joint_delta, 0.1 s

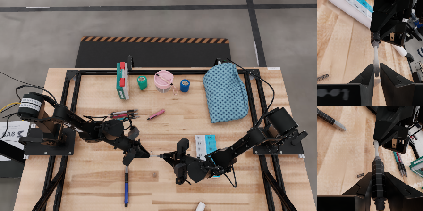R joints 27 112 47 34 44 -23, -86 -14 89, 36 85 -38, 74 -1 67, 13. L joints -5 99 25 50 16 -39, -79 63 92, -34 -86 -39, -75 0 66, 5. Camera -305 5 1044, 43 1 -90, 0 -100 -1

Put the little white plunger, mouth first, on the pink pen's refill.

R500500500500500500487 L500500501498500500495
